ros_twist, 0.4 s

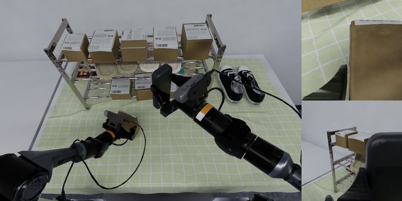R 300 -16 406, 73 69 0, 69 -73 -1, 62. L 341 147 69, 71 -32 -63, -41 -91 0, 92. Camera -5 7 749, 58 3 -82, 0 -100 -3

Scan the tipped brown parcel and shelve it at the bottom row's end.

right_twist: {linear: {x: 0.000, y: 0.000, z: 0.000}, angular: {x: 0.00, y: 0.00, z: 0.00}}
right_gripper: {position: 0.021}
left_twist: {linear: {x: 0.004, y: -0.002, z: 0.010}, angular: {x: 0.26, y: 0.61, z: 0.01}}
left_gripper: {position: 0.093}
